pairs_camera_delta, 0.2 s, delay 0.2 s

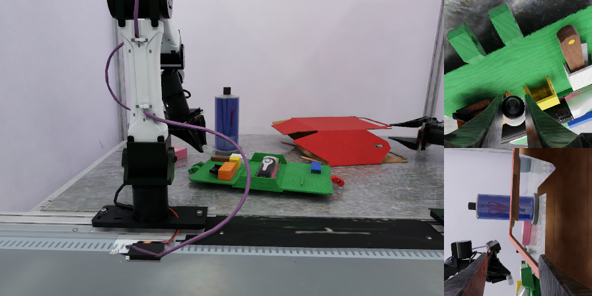R 525 -52 1017, -70 -19 69, 0 96 27, 36. L -57 -4 851, 26 89 38, 57 -46 69, 14. Camera 300, 0 -96 -26

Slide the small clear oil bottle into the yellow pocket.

R: position x=+0 y=+0 z=+0 | L: position x=+17 y=+6 z=+5 rotation rx=-13.1 ry=-10.9 rz=-6.5 grip=-14
